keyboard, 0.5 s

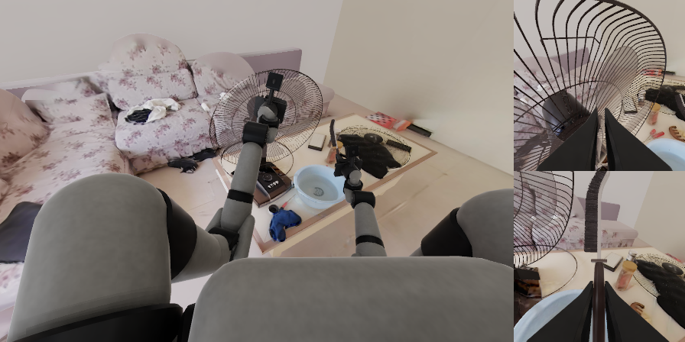R 356 495 588, -6 8 99, 98 -17 7, 13. L 69 259 617, 36 5 93, 92 14 -36, 8. Base. Camera 805, -1 70 71, 100 1 0

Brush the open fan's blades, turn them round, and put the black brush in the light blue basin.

R> d20 f59 w2 k16 e3 j3 x13 L> a39 f3 s11 i4 e4 l16 x8
